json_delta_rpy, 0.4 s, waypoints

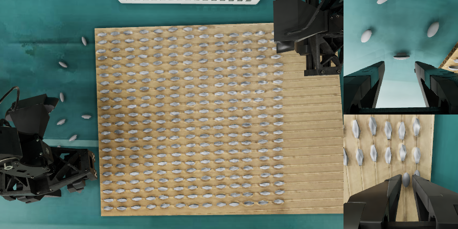R 173 -189 30, 10 28 -95, 99 5 12, 6. L -104 220 25, -37 -11 -92, 25 -97 2, 29. Camera -5 10 686, 5 3 -100, 1 -100 -3

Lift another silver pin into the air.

{"right": {"position": {"x": -0.5, "y": -2.2, "z": -9.5}, "rotation": {"roll": -0.7, "pitch": 0.6, "yaw": -0.2}, "grip": 0.04}, "left": {"position": {"x": 1.0, "y": 2.0, "z": -16.5}, "rotation": {"roll": 1.7, "pitch": -0.5, "yaw": -0.6}, "grip": 0.49}}
